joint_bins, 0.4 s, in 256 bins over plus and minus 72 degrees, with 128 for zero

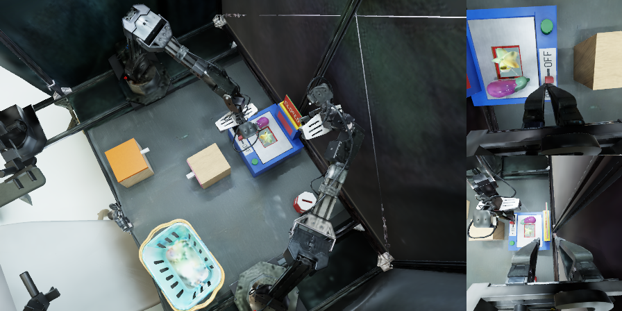R joints -55 23 -29 34 73 -57, 380 -60 272, -2 64 -77, 100 0 -2, 30. L joints 31 16 11 -14 46 38, 212 58 89, 0 -34 -94, -100 0 0, 0. Camera -33 -301 1193, 15 26 -95, 86 -50 0

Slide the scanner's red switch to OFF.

128 128 128 128 128 128 125 127 130 124 129 129 126 0
